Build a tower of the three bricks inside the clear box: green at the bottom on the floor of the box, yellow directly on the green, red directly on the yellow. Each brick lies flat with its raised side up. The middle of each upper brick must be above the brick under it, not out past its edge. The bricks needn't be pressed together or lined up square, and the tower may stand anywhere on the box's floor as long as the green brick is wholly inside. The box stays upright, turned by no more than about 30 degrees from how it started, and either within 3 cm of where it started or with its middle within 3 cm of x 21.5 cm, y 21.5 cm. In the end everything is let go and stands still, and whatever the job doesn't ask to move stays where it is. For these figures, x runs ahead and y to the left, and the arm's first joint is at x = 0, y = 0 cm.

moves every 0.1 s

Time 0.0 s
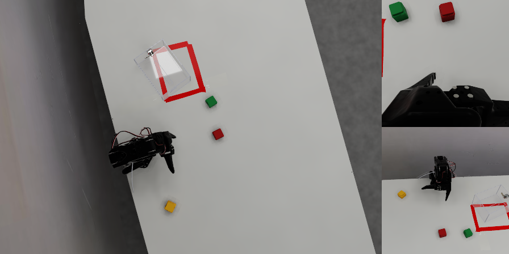C586 R492816260543589514476496597114

R503499503
R507499506500498501500
R510499508500497502491
R512499509500497503491
R513499511500497504488
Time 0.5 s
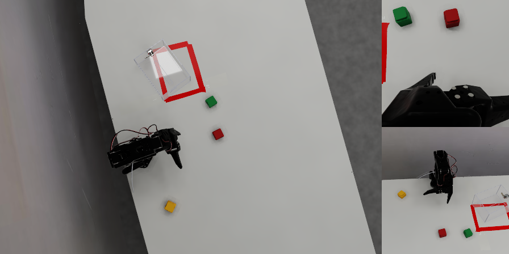C586 R497816263539591515473496596105

R514499513500497504492
R514500515499496504487
R515499517499495504491
R517499521499495505485
R518499524499495505489
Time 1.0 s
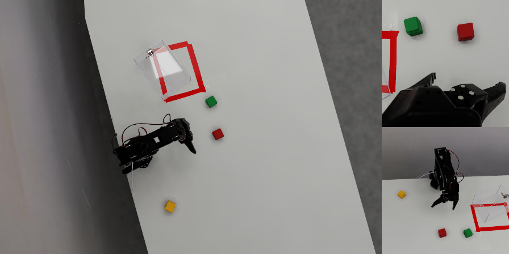C586 R505815272529594515466495594085

R516499526498494506482
R513499526498495506488
R507500517498497504493
R505499513499497503489
R505500514498497503490
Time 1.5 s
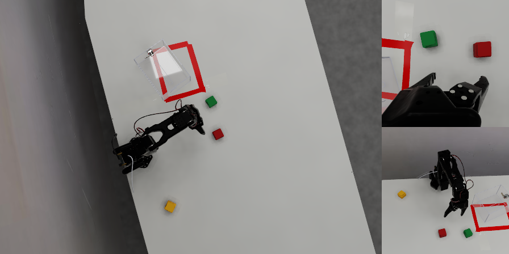C586 R510814282521597514460495592065

R504500514499497502493
R503500511499498502500
R502500508
R502500507499498501495
R501500507499498502495
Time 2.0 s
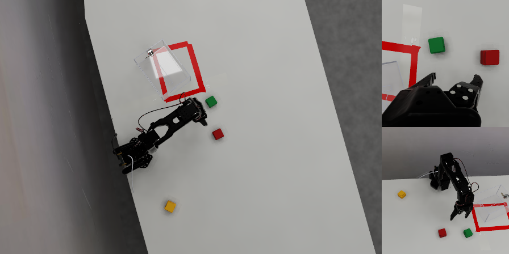C586 R512814287518598513458495591059

R501500508
R501500508499498501500
R501501506
R500500504
hold
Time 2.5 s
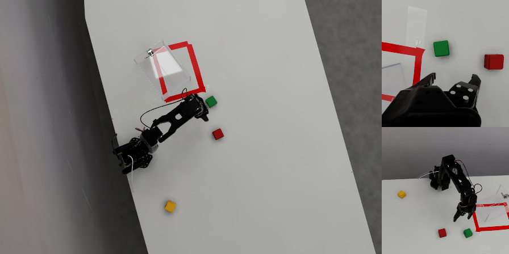C586 R513814290516598513456495590056

hold
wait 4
R504502504499497501500
R508504508498494501500
R510505511497492501500
R512505512497492502500
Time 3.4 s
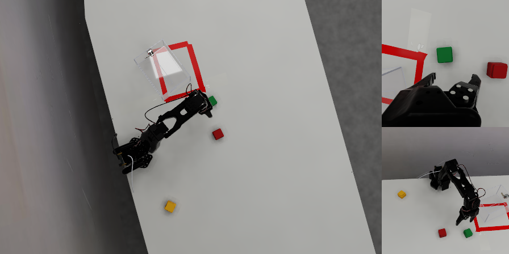C586 R516816293512599510451497587056

R512506512497493502500
R510507511498493501500
R508511508498494501500
R507515506497495502500
R504510504498497502500
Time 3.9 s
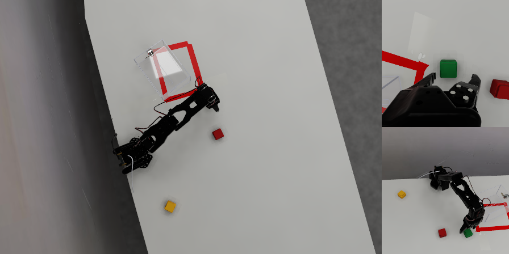C586 R520821297508600506444499583056

R502509502
R501510502
R501511501
R501510501
R501507501
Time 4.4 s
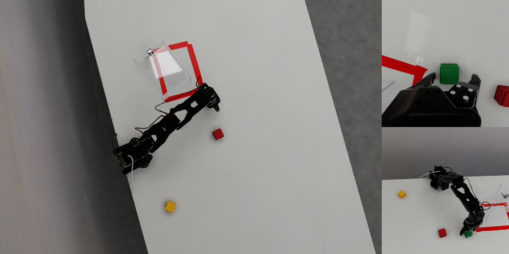C586 R521826298507600506443499582056

R502503497499500501482
R504500495499501500482
R505499495500502500489
R504499495500502500479
R504500494500502500480
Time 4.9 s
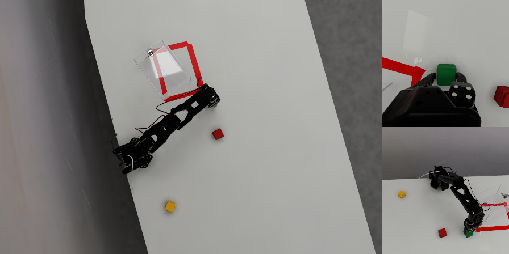C586 R521826298507600506444499583031

R503500496500501500487
R502500498500500499490
R502500498500500500490
R502500498500500500490
R502500497
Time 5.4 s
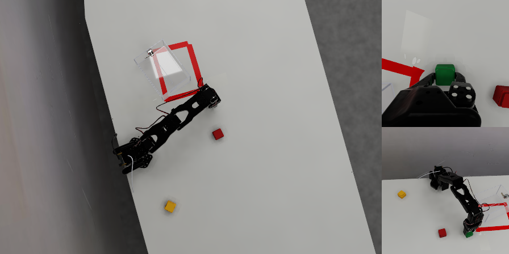C586 R521826297507600505445499583030

R501500498
hold
hold
hold
R498488501501499499490
R495477503502498498490
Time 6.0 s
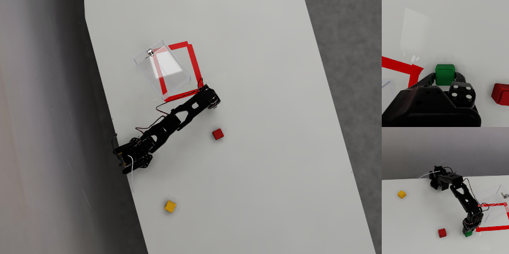C586 R521824296506600505445499583030

R494473505504498495490
R493473506507499492490
R489475507508498491490
R485476508508496491490
R483474508510496490490
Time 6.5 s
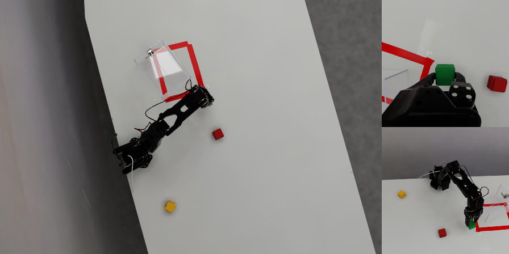C586 R516811298519597517440497580030

R482471508512496489490
R484474508511496491490
R487479506509497493490
R492488505505498496490
R497495504
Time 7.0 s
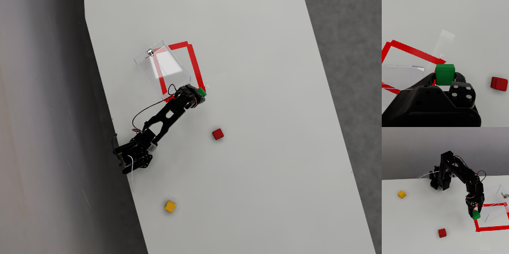C586 R511802299529591531436494577030

R498498503
R498498503
R498498503
R499497503
R500498502
R499498501
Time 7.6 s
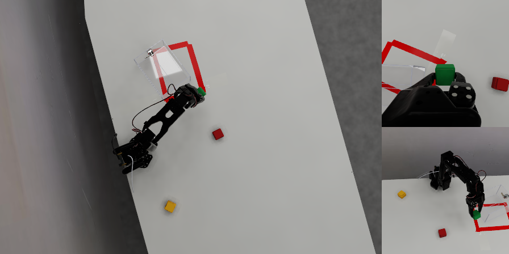C586 R510802300529591531436494577030

R500499500
hold
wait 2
R491501506498496502490
R482501512496492504490
R475501516495488504490
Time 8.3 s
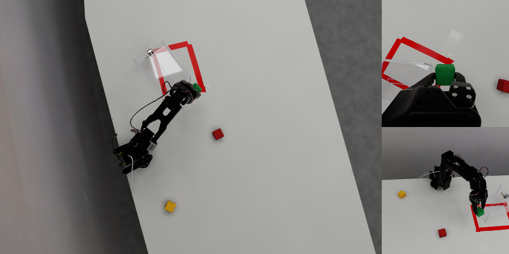C586 R506801304525591533430494571030

R472502518495486504490
R481502513496491503490
R481502512495491503490
R473502516494487504490
R479501513496490502490
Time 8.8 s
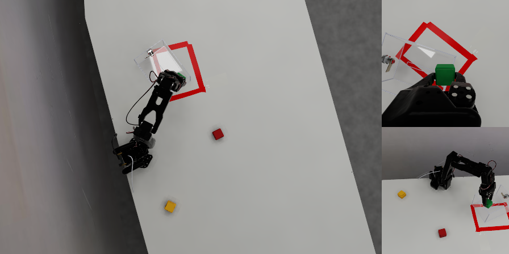C586 R494801311514594531417494556030

R480506511495491503490
R474512513492489504490
R481509510493491503490
R492519503493496502490
R496531501491498503490
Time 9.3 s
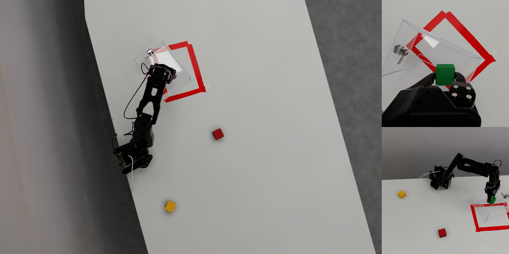C586 R485807317506597522411496545030

R497527500492499502490
R498522500494499502490
R499522500494499502490
R499522499494499502490
R499515499496500501490
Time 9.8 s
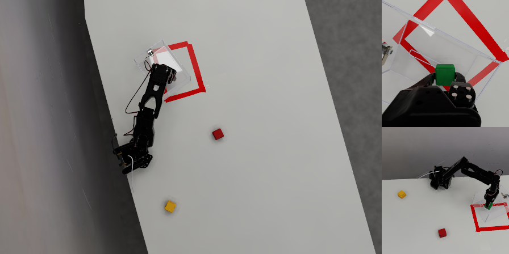C586 R484818317503599511410498544030

R499512499497500501490
R499512499497499501490
R499511499497499501490
R499509499
R500505499
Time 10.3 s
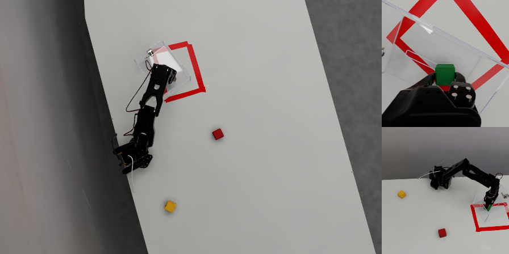C586 R484822317502600509410498544030

R499506499498500500506
R499509499
R499510499
R499506499
R499505498
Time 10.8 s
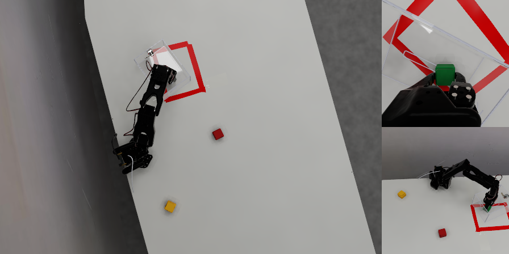C586 R484825317502600508410498544030

R499503498
R499503499
R500503499
R500502499
hold
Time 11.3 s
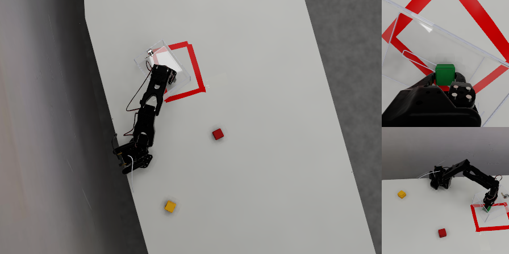C586 R484825317502600507410499544030

hold
R500501499500499500514
R500501500500499500505
R498499501500499500507
R497498501
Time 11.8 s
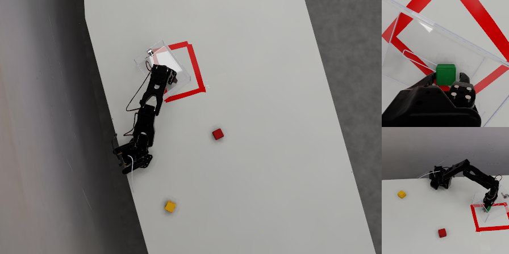C586 R483825317502600507410499544039

R497496502501498500505
R498493503
R498481502502499499500
R499470501504499499500
R501456502508500498500
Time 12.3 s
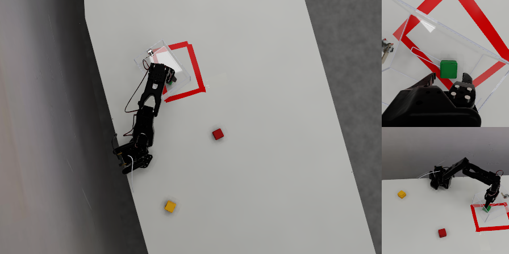C586 R482817317502600509409498542043

R501447502511500497500
R511459494509502497500
R521475485505505497500
R521485484502506498500
R523492482501507499500
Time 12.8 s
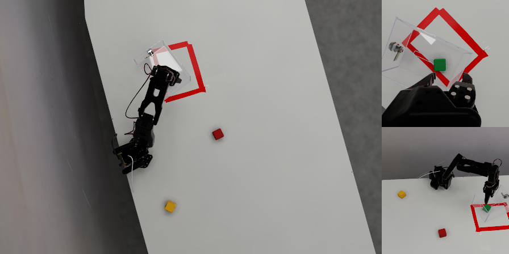C586 R489802313507598519412497548043

R527497477500508498500
R529498475500509498500
R518498486500505499500
R517499484500506499500
R522499476500508499500
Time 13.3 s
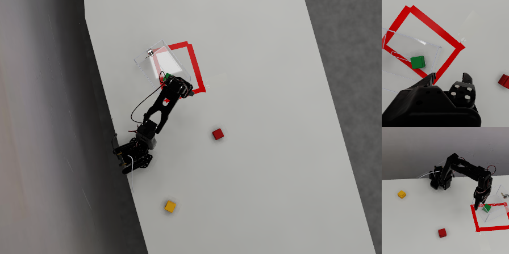C586 R498802304510598516418499557043

R525499472499509498500
R515499483500505499500
R514501481500506499500
R518501473500508498500
R520501468499510499500
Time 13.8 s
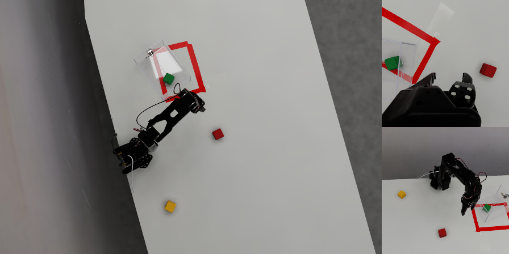C586 R508803292513598513427501568043

R512501480499506499500
R508501479500506499506
R510503470499508499506
R512504464499510499500
R507501478499506499500
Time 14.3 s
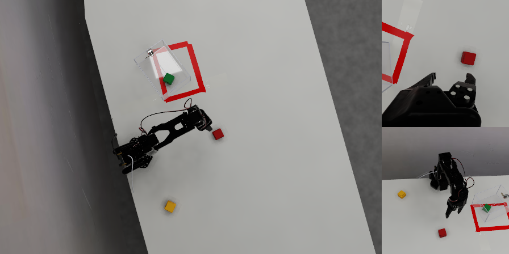C586 R514804278515599508437503578048

R503501478499506499500
R503503468499508499500
R503504463499510499500
R502502477499506499500
R499502477499507499500
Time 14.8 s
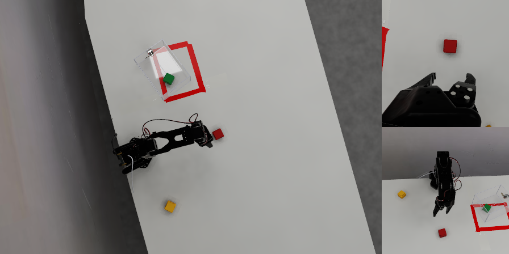C586 R516806265515599504447504585048

R496503469499509499500
R495504463498511499500
R497503477499507499500
R494503479499507500500
R490504471499509499500
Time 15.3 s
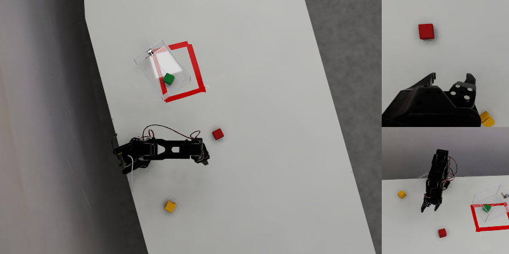C586 R513809250514599500462506592048

R487505466498511500500
R491502479499507500500
R489502480499507499505
R483504474498510500505
R479505471499512500500
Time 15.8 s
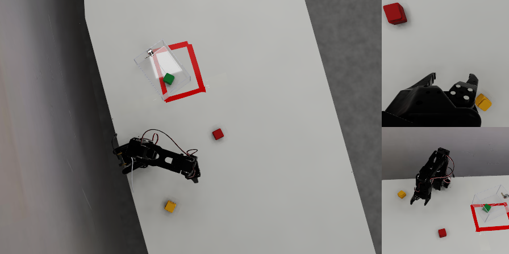C586 R506811236512599496478507597052

R487503482499507500500
R485503485499507500500
R480504481499509500500
R480504482499510500500
R485503486499508500500
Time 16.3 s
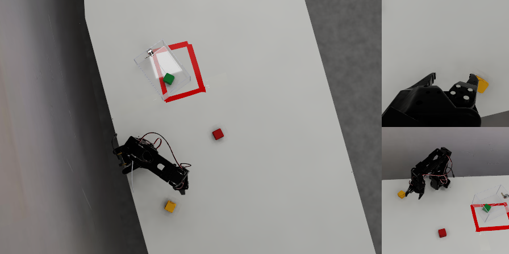C586 R497813228510599493493507599053

R490502491499505500500
R491502493499503500500
R490502494499503499500
R491501494499504499500
R492501495499504500500
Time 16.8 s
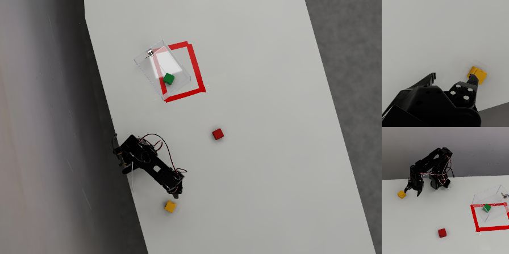C586 R493814225508599493500508600053

R493501496499503500500
R493500495499503499500
R493500495498503499500
R494501496
R497500497
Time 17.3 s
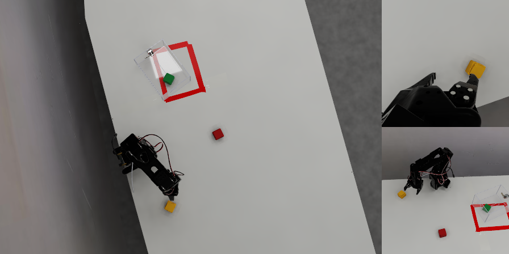C586 R490815223508599492504508600053

R499499498
hold
hold
hold
hold
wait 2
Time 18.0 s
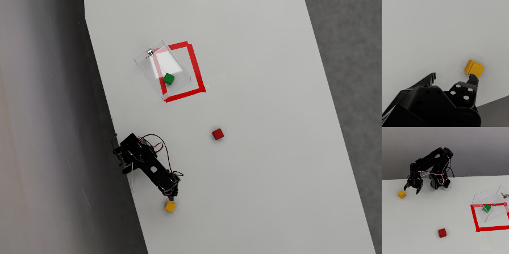C586 R490815223508599491504509600053

hold
R499501494501505501500
R498503489503510501500
R498504484504514502500
R497505480504516502500
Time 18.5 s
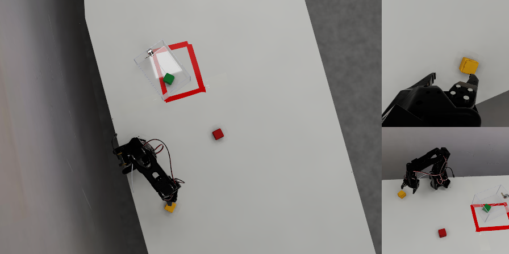C586 R489816218506600493517506598053

R496505478505517503500
R495506478506517503500
R496512481505514503500
R497516485504511502500
R498513489502508501500
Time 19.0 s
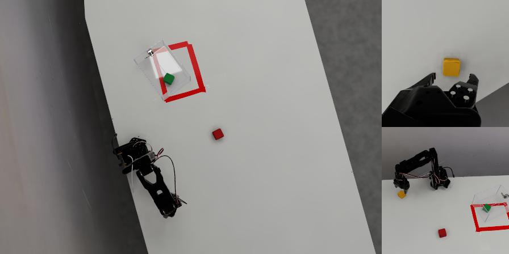C586 R488820208501600499538501592053

R499512494501504500500
R500513499
R499512501
R498510502502502501500
R499509503503502501500
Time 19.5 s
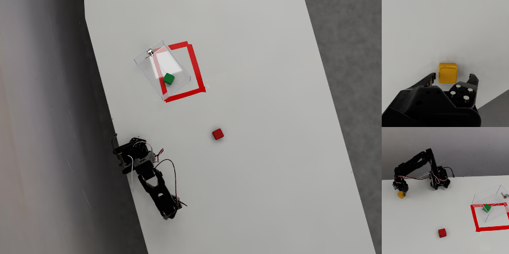C586 R488825206501600498541501591053

R499508502
R498505500502502501486
R497502499501503501486
R497501498501503501471
R498501497501503501479
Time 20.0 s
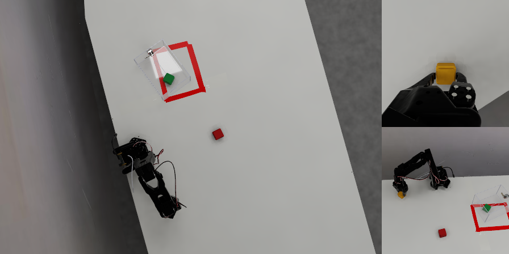C586 R487826205501600499543501590031

R499501498501502501487
R499502501502501501490
R499502501501501501490
R499501501501501501490
R499501501
hold
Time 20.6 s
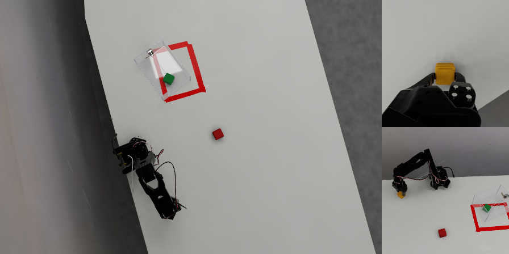C586 R487826205501600499544501590030

hold
hold
R501486501500500500490
R503471501499499500490
R514473508496494498490
R523482518495489497490
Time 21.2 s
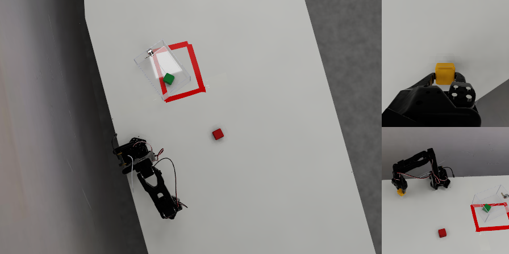C586 R489819208501600499541501591030

R522489521497489498490
R522493521496489497490
R525497525495486496490
R523498523495487495490
R521498524496488495490
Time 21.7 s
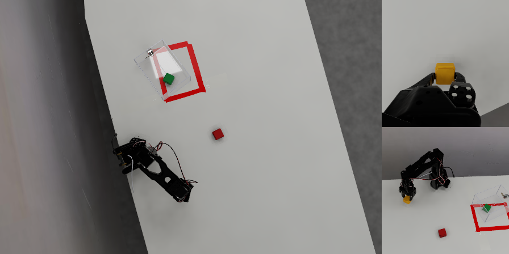C586 R500817220505600495523503597030

R522498527497487495490
R520498525497487495490
R519498526497487494490
R520498530498487493490
R517498527499488494490
